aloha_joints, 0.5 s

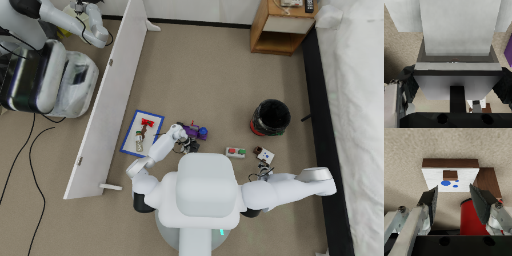R joints -1 17 -111 97 -61 -42 -23, 248 -528 91, 53 -31 -79, 51 86 0, 43. L joints 38 -67 14 -78 -148 -5 -74, 342 23 80, -17 -42 -89, 93 -36 -1, 76. Camera 29 30 1491, 32 1 -95, 5 -100 0
[0.671, -1.176, 0.244, -1.369, -2.590, -0.092, -1.294, 0.75, -0.023, 0.293, -1.929, 1.688, -1.070, -0.737, -0.395, 0.42]

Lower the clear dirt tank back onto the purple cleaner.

[0.677, -1.139, 0.221, -1.400, -2.617, -0.077, -1.301, 0.34, -0.023, 0.293, -1.929, 1.688, -1.070, -0.737, -0.395, 0.44]
